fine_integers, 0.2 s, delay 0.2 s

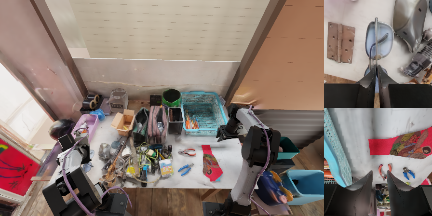R 375 -314 133, -7 -1 -100, -99 -11 7, 25. L 186 462 104, 46 22 -86, 32 -94 -7, 3. Camera -102 30 885, 68 3 -73, 8 -100 3
37528,-31424,13269,22974,-20588,-726,2514,18564,46235,10375,-28554,-4425,-7566,313

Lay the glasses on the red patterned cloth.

37552,-31426,13273,22953,-20605,-727,2598,21747,36788,16722,-28518,248,-9648,0
